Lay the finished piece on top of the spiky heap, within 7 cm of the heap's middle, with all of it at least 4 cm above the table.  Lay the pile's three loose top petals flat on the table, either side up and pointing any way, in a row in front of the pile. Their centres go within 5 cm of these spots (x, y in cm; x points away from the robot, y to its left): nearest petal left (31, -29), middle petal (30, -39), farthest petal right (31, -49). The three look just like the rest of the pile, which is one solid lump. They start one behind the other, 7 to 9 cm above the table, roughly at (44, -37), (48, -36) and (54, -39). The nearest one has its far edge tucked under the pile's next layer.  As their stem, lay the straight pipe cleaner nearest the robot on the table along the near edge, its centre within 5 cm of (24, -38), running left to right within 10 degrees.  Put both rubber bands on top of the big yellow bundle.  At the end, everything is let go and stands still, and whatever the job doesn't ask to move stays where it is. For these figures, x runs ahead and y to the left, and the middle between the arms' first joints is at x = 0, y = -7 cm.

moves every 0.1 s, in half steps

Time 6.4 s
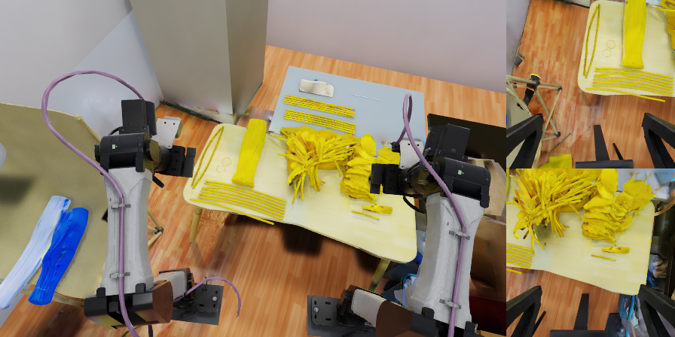C559 R588655332504588547600501491090 L454653346507587548599500485090

R509518505498488498460
R517536507495476497460
R533570515491454493471
R540590524491436493490
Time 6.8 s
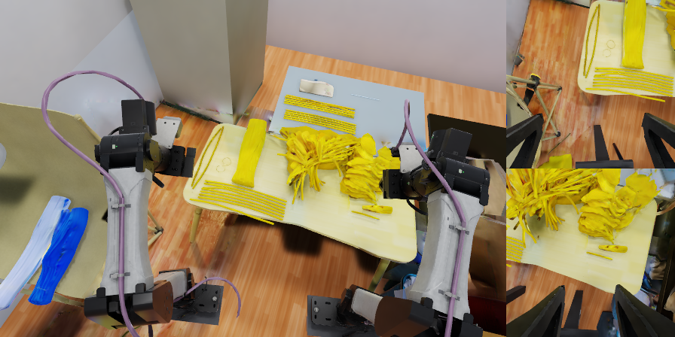C559 R592662332501591542600499501044 L454653346507587548599500485090

R548612533491414491495
R553622538490400489500
R555628540492388489500
R555630540494384489500
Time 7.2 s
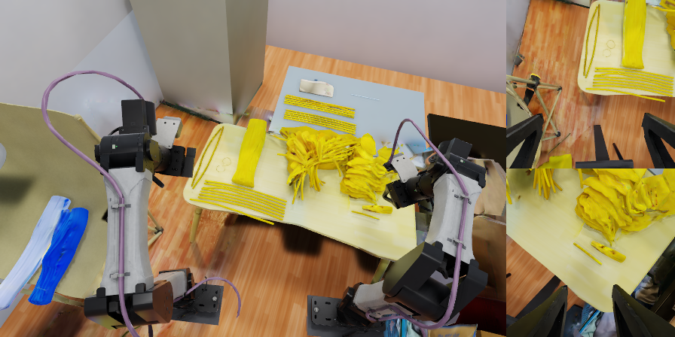C559 R603684336488595528591499542041 L454653346507587548599500485090

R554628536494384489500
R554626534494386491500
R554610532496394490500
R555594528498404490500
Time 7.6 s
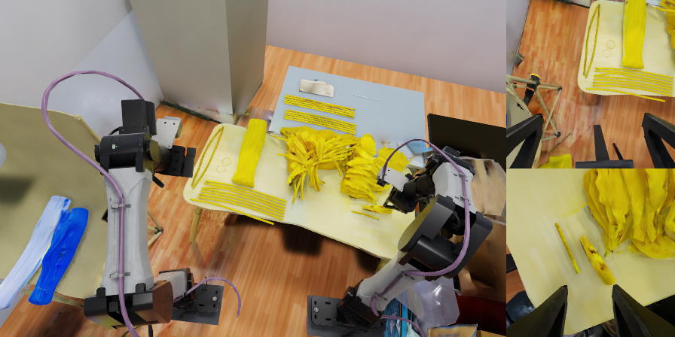C559 R612706341479597514558501582041 L454653346507587548599500485090

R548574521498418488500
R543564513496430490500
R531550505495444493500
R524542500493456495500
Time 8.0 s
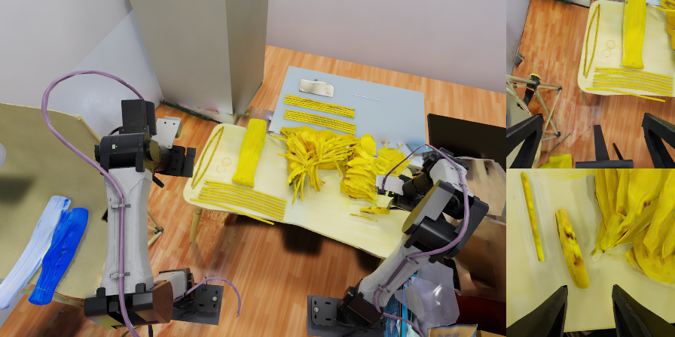C559 R619717345481598507528499596041 L454653346507587548599500485090

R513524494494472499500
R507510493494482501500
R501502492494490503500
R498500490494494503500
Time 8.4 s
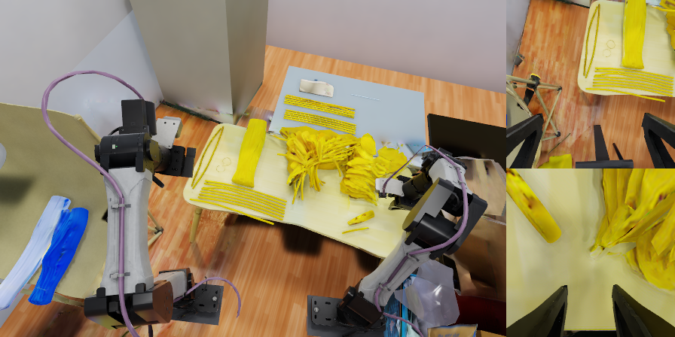C559 R621719346483598505520498598041 L454653346507587548599500485090

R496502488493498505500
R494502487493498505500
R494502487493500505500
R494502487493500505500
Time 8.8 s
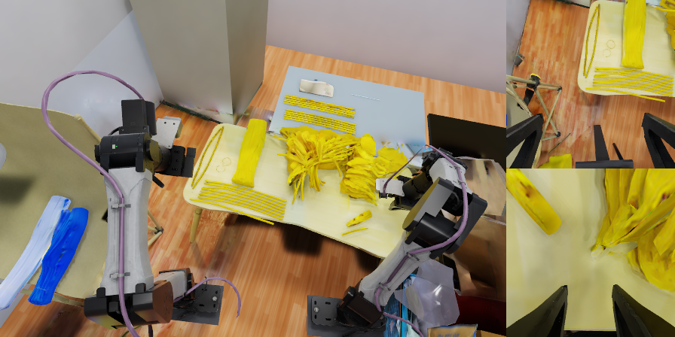C559 R621719345482598504519499598041 L454653346507587548599500485090

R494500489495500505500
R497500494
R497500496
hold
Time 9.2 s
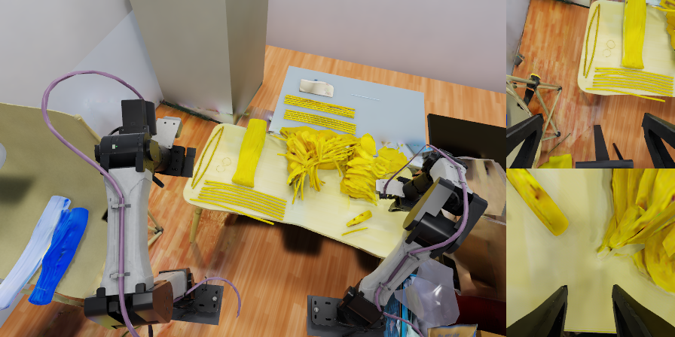C559 R620719344481598502519502598041 L454653346507587548599500485090

hold
hold
R494498499498514500500
R489496498496528501500
R483492493490556500500
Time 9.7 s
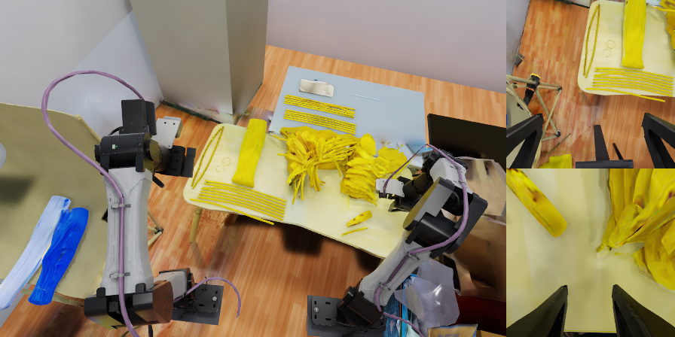C559 R620719344480598502525503597041 L454653346507587548599500485090

R474488488486578500500
R467482483482600499500
R464470488481614495500
R463464494480624491500
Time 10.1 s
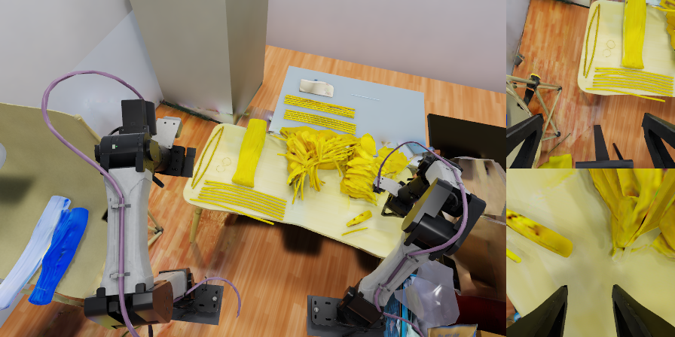C559 R615720340479598497564516575041 L454653346507587548599500485090

R463468496480630491500
R465476494480634491500
R464480492479636493500
R467484495480636491500
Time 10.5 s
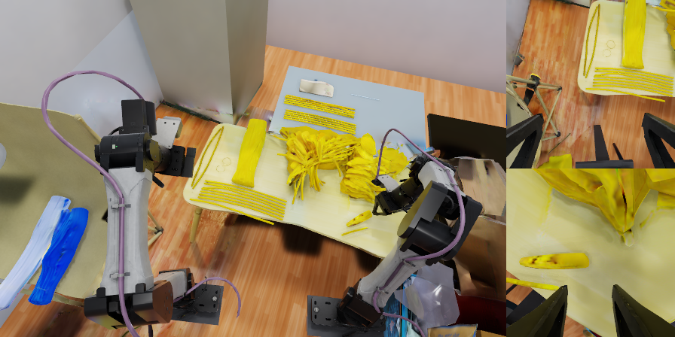C559 R608718337479598495595521521041 L454653346507587548599500485090

R465484499480636491500
R465488499480634491500
R466490501482632491500
R470492503484624490500
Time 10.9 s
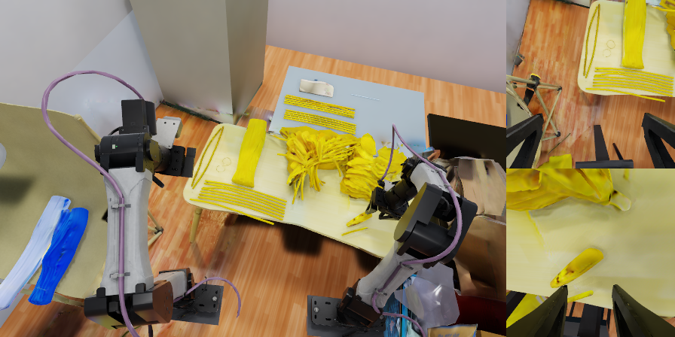C559 R602718334479597492589516458041 L454653346507587548599500485090

R472492504486614490500
R477492510490598489500
R480492511494586491500
R484492513499568492500
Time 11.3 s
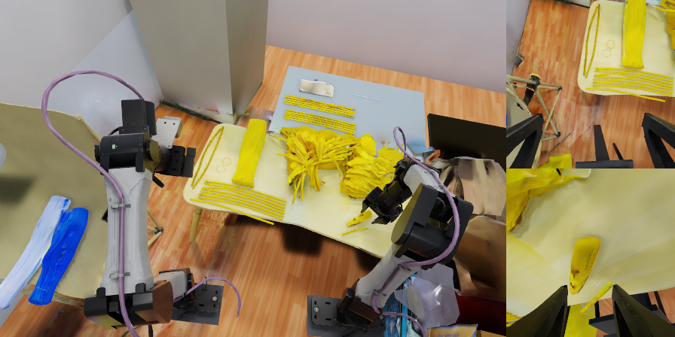C559 R598719333479597491562506422041 L454653346507587548599500485090

R488490512503554491500
R492488515507534493500
R495486517509520494500
R497486517511512494500
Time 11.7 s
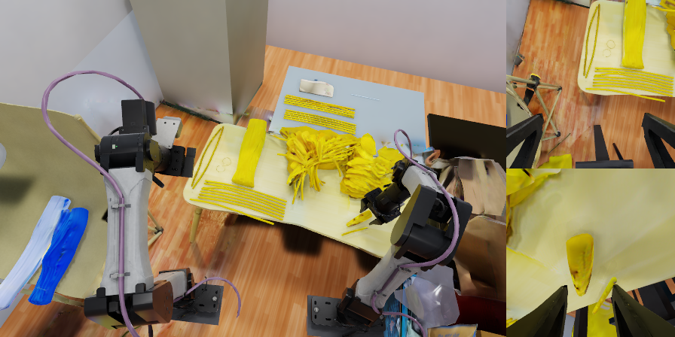C559 R597720333479597491548503412041 L454653346507587548599500485090

R499486516511506494500
R499486516512504496500
R496486515512502496500
R498488512510502496500
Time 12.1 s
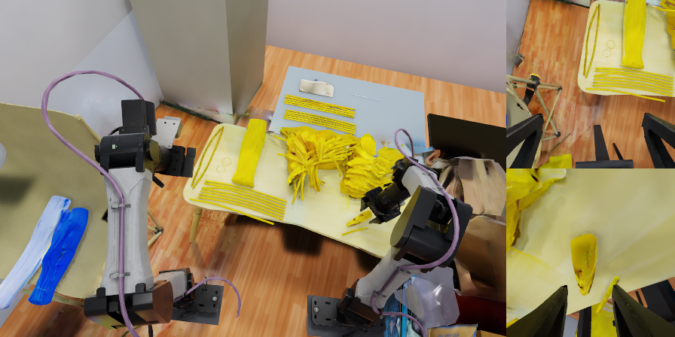C559 R597719334480598495546504411041 L454653346507587548599500485090

R497492509506500497500
R499498504
R500502502
hold
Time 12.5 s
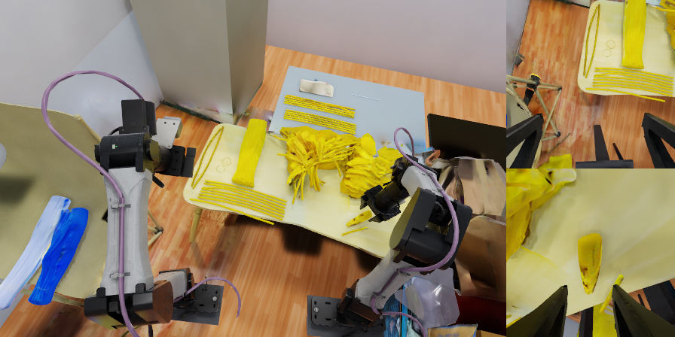C559 R597718335481598497546506411041 L454653346507587548599500485090

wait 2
R498518502
R497534505
R495546505
R493554505
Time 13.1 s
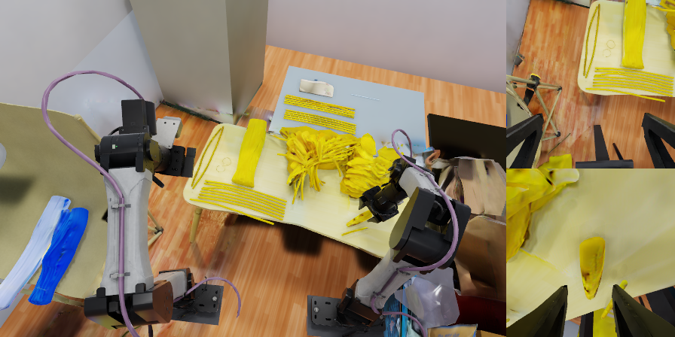C559 R596721336482598498546507412041 L454653346507587548599500485090

R494552503
R494548503
R496538503
R496532503
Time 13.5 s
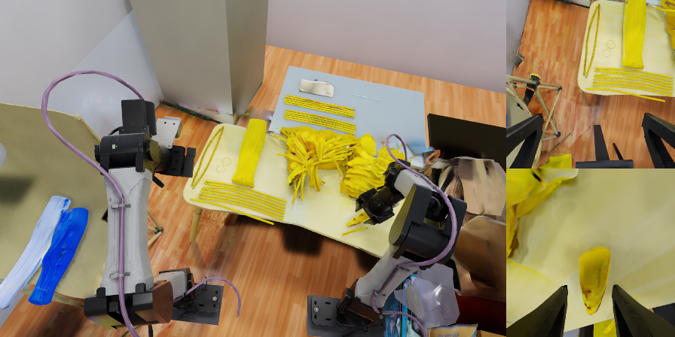C559 R596725336482598498546507412041 L454653346507587548599500485090

R498526500
R498522498
R497518496
R497518494
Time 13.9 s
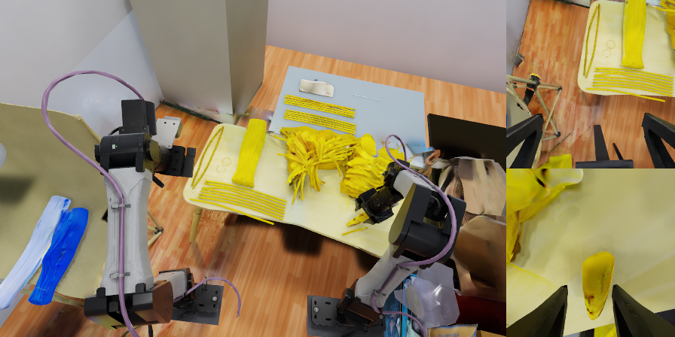C559 R596726337482598499546507412041 L454653346507587548599500485090

R497518492494502503500
R497514494
R497508496
hold
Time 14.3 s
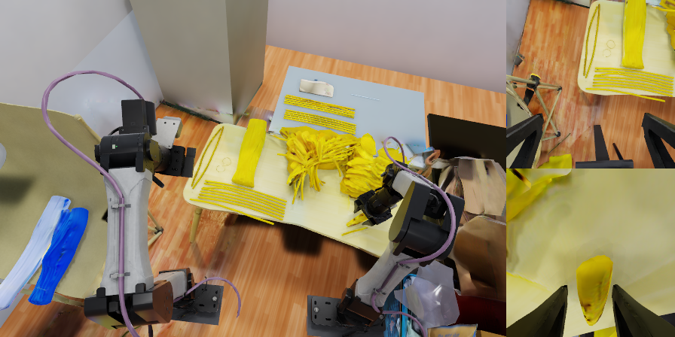C559 R595728336481598497546506411041 L454653346507587548599500485090

hold
hold
R500500500500500500467
R500500500500500500467
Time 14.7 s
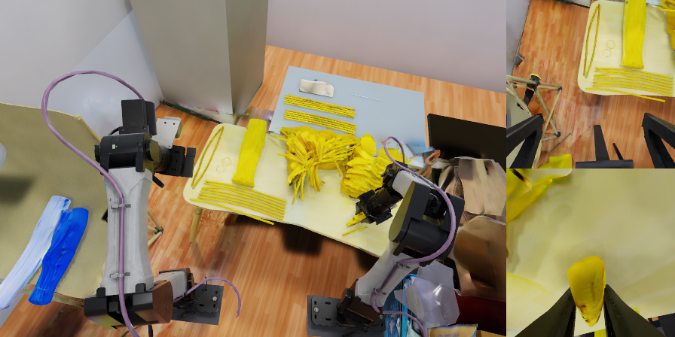C559 R595728336481598497545506411024 L454653346507587548599500485090

R500500500500500500484
R500500500500500500486
R500500500500500500486
R500500498500500500486
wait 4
R500482500
R500464500
R500430502
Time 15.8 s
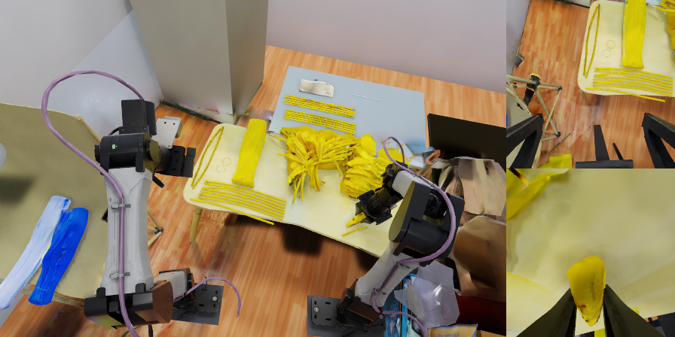C559 R595728335481598496545505411023 L454653346507587548599500485090

R499398504
R500360522505520503490
R495338531504540510490
R480332542501560516490
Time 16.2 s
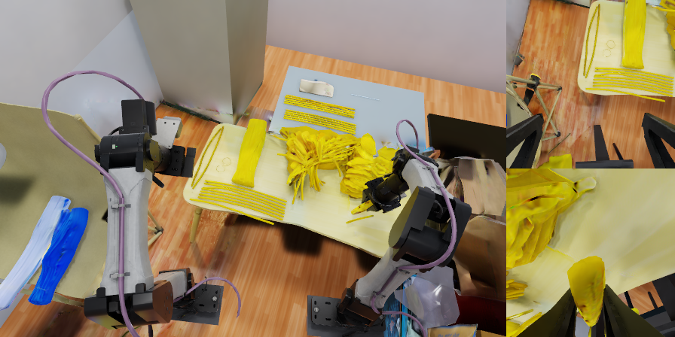C559 R596710342479598501536509407023 L454653346507587548599500485090

R467336546498572523490
R444366566494580527490
R423394585493582530490
R409436604491582532490
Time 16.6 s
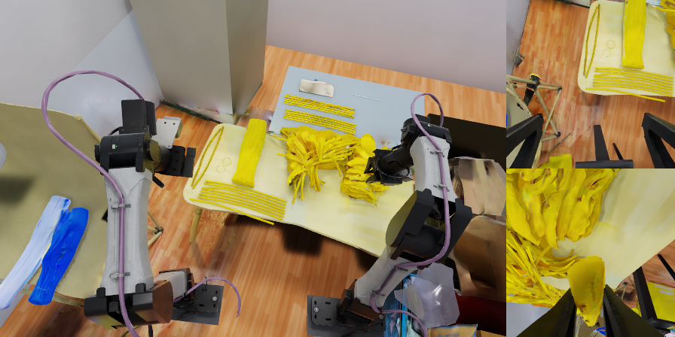C559 R589689356473595514501514401023 L454653346507587548599500485090

R407466614489582532490
R417476617488582528490
R426474621494580525490
R440474617497564519490
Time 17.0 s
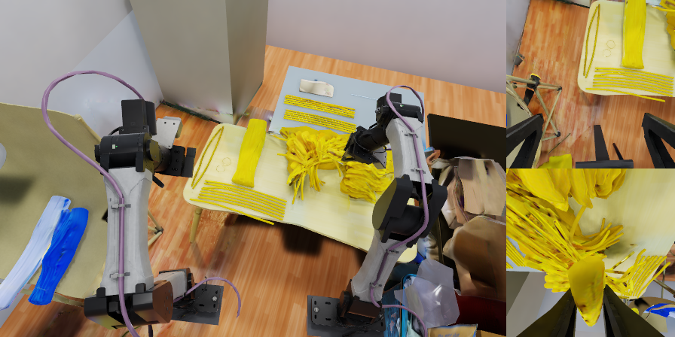C559 R575687375467592520465507406023 L454653346507587548599500485090

R450480607500550514490
R464490589499532508490
R470498568497520505490
R481500544494512503490
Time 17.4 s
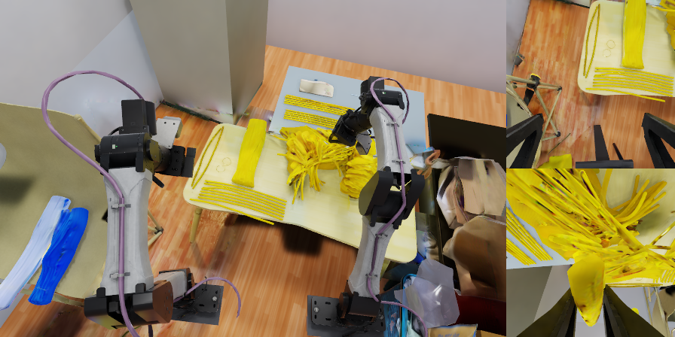C559 R568686391466590526452507413023 L454653346507587548599500485090

R486498529496508501490
R495498507494506499490
R499496496496504499490
R503498493
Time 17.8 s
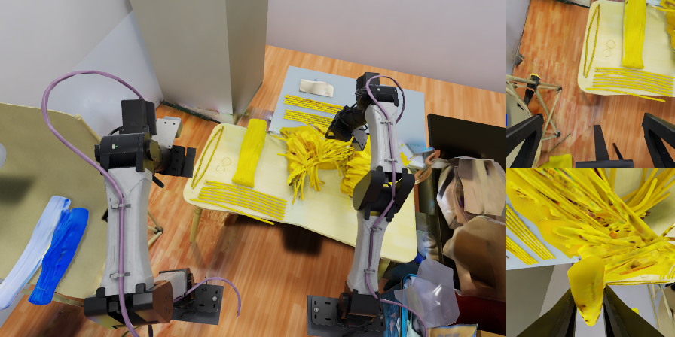C559 R567686393466590526449505414023 L454653346507587548599500485090

R503498495
R504494497
R504492497
R504492499
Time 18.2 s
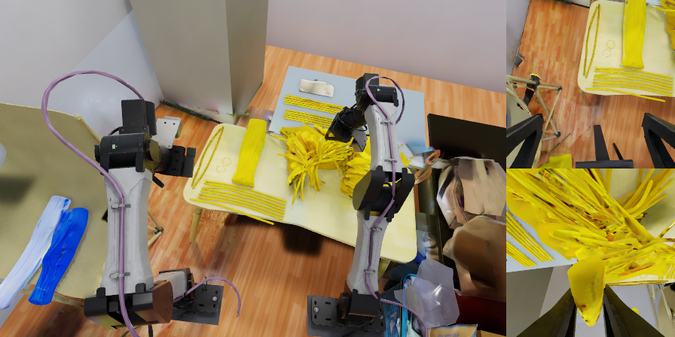C559 R567687393466591524449504414023 L454653346507587548599500485090

R504492501
R502492502
R502494502
R502496502
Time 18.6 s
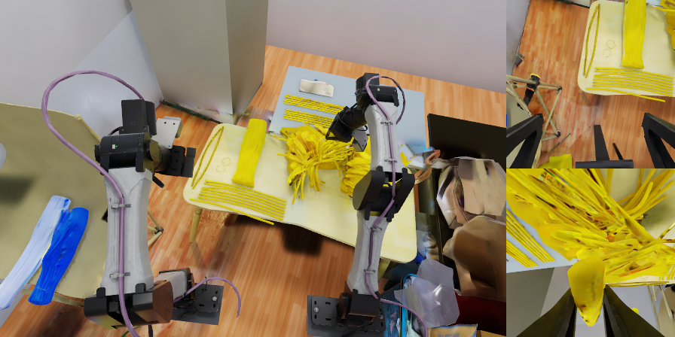C559 R567687393467591525449504414023 L454653346507587548599500485090

R500496500
R500494500
R502508500
R506524499
R506530497
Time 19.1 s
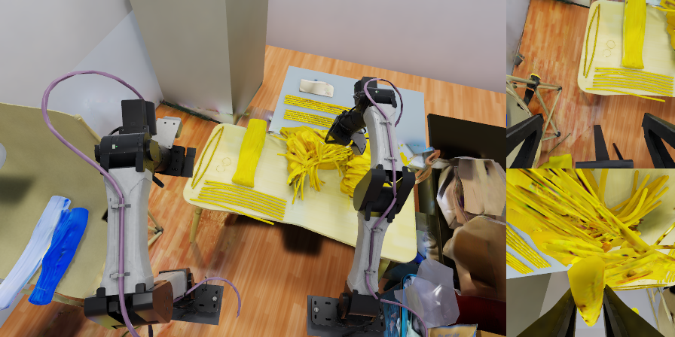C559 R567692391466592521449501414023 L454653346507587548599500485090

R509522505506500499490
R508506513512500500490
R508498515514500500490
R506492511512500500490
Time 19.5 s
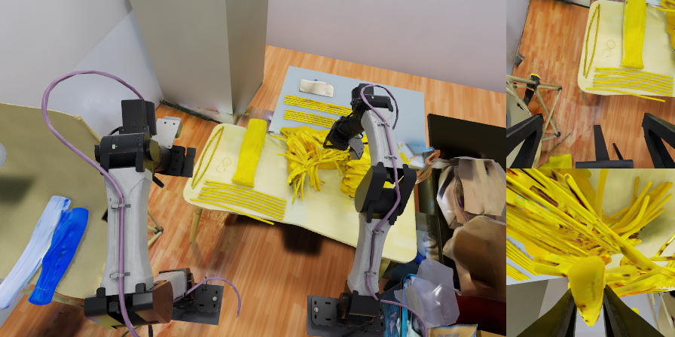C559 R567696391466592521449500414023 L454653346507587548599500485090

R506494511510498498490
R506494509508498499490
R506494509508500499490
R506494509508500499490
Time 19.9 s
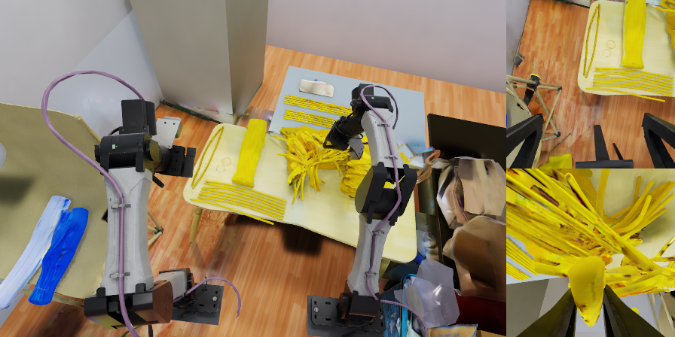C559 R567696391466592521449501414023 L454653346507587548599500485090

R506494509508500499490
R508494509508500499490
R508494509508500499490
R506494509506500499490
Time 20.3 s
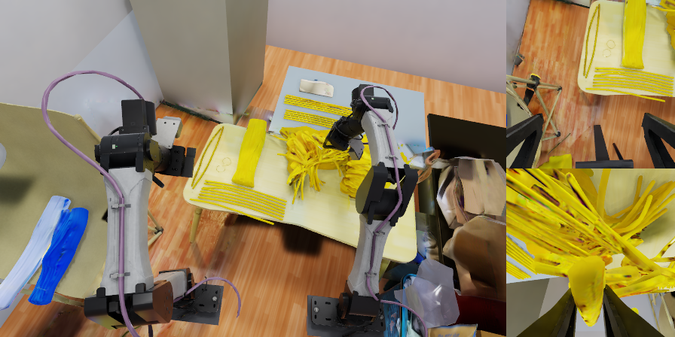C559 R567696391466592522449502414023 L454653346507587548599500485090

R506494509
R503494508
R503494506
R503496504
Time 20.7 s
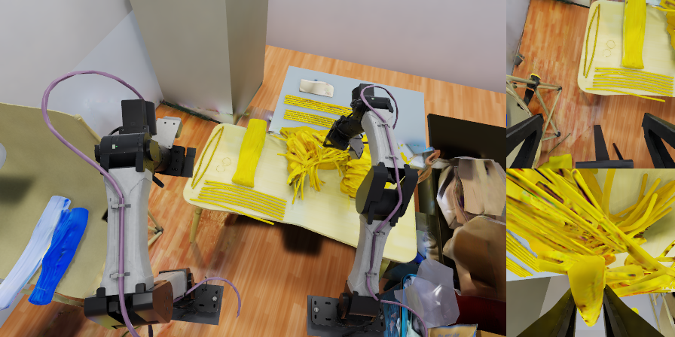C559 R567696392466591524449504414023 L454653346507587548599500485090

R504496501
R502496500
R502496498
hold
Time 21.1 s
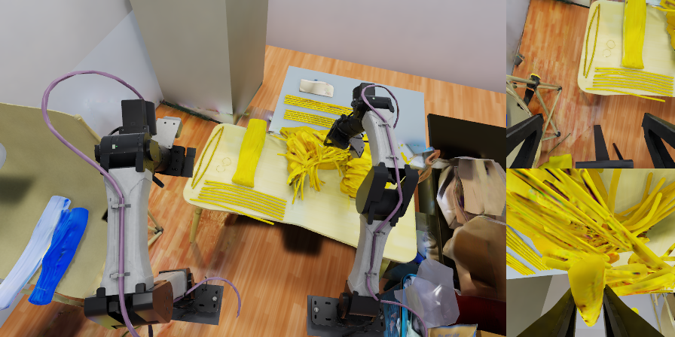C559 R568695393467591525449505414023 L454653346507587548599500485090

R499502494
R499502494
R499500494
R499500496
hold
R499502496
